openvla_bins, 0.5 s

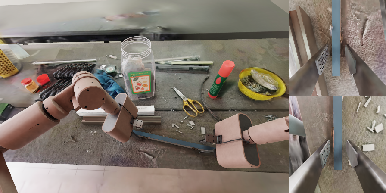R 234 200 519, -31 48 82, 25 -79 55, 36. L -24 158 568, 42 60 68, -24 79 -56, 36. Camera 573, -5 -59 -80

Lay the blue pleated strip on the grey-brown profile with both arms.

127 130 129 128 127 127 24 126 128 130 129 127 129 23
